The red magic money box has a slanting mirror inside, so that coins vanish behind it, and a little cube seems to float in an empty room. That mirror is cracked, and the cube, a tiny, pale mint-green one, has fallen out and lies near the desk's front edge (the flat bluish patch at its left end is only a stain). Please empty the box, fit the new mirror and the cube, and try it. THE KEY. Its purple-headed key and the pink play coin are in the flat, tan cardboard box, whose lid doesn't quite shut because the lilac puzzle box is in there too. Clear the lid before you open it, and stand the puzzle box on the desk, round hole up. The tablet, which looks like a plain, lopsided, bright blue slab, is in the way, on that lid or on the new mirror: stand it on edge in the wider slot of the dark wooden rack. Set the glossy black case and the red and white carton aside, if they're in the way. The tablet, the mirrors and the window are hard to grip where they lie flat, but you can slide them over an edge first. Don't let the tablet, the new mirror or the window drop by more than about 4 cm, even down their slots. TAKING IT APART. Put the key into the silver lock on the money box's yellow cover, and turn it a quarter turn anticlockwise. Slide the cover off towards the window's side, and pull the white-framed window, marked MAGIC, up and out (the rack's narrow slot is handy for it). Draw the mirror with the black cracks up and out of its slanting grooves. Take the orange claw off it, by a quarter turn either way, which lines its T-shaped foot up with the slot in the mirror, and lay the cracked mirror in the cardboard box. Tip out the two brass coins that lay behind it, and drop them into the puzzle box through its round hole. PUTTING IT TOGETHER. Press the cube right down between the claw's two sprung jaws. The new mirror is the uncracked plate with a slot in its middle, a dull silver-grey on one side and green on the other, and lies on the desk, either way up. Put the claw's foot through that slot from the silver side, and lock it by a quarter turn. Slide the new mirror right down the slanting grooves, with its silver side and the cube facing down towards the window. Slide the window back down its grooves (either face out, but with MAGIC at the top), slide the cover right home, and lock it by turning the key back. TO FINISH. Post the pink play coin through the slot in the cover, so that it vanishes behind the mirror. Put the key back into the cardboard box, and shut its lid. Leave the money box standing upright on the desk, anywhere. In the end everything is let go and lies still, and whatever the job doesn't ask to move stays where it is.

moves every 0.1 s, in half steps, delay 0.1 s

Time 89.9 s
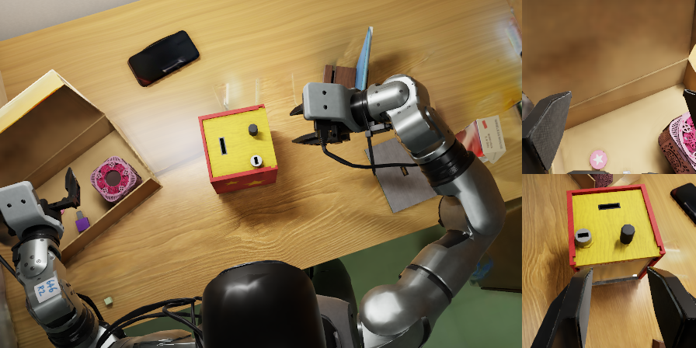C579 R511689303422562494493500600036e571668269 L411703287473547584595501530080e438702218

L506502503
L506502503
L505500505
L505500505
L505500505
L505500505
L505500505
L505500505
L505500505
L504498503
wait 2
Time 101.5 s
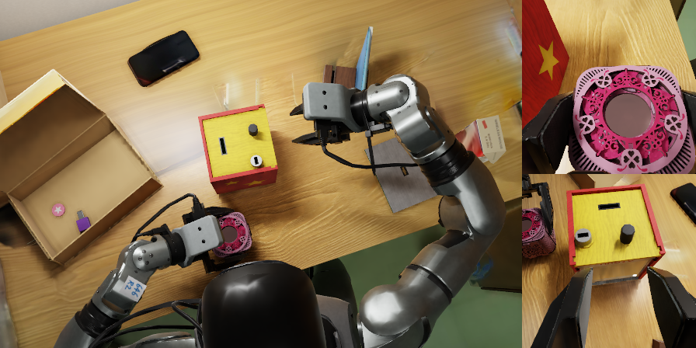C579 R511689303422562494493500600036e571668269 L494720265582552524529499404072e432694214

L512518500502510502490e499502516
L502518500
L495518505
L495508507
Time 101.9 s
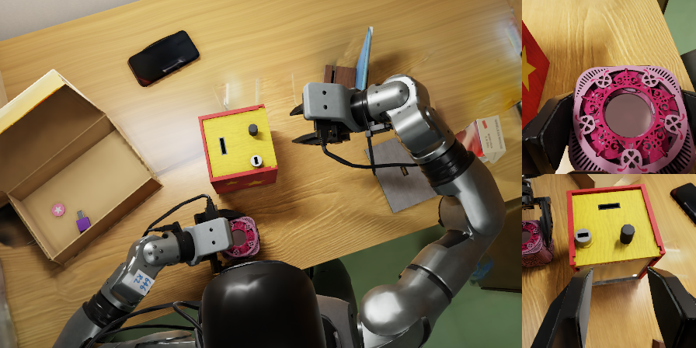C579 R511689303422562494493500600036e571668269 L496723264583553519523499403072e432695217

L495508507
L495508505
L495510507
L497510506
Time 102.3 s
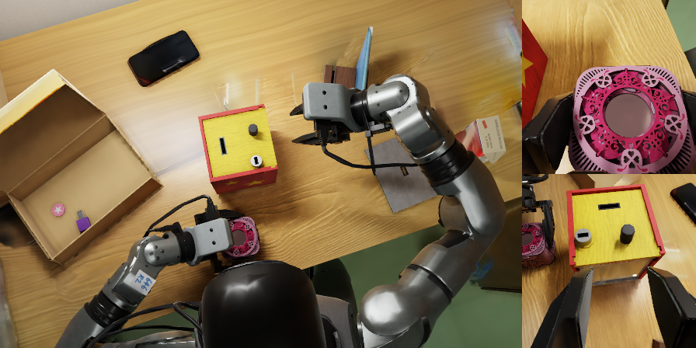C579 R511689303422562494493500600036e571668269 L496725264583553519523499403072e433696217

L497508506
L495506505502496500514
L491506506500496502510
L491506506500496502508
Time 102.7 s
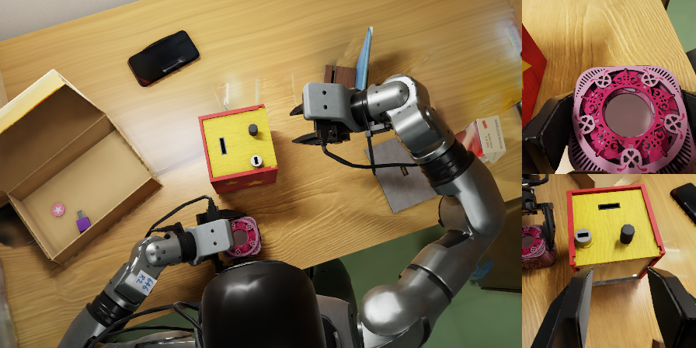C579 R511689303422562494493500600036e571668269 L496726264583552519522500403076e433696216

L493502505
L495500505
L495498505
L495498505
L495498505
L495498505
L495500505
L495500505
L495498505
L495498505
L495498505
L495500505
L495500505
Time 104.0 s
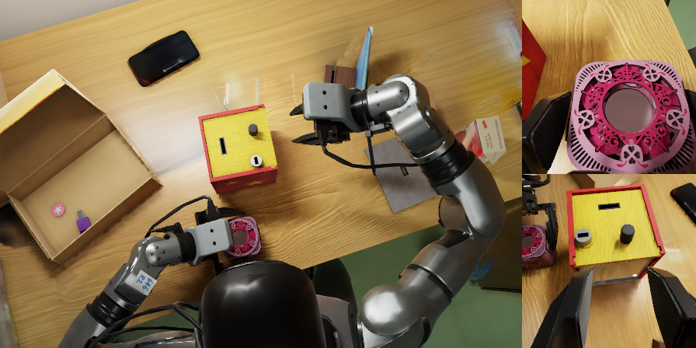C579 R511689303422562494493500600036e571668269 L496727264583553520523500403080e433696216

L495500503
L495500503
L495500503
L495500503
L497500504
L497500504
L497500504
L497500504
L497500504
L497500504
L497500504
L497500504
L497500504
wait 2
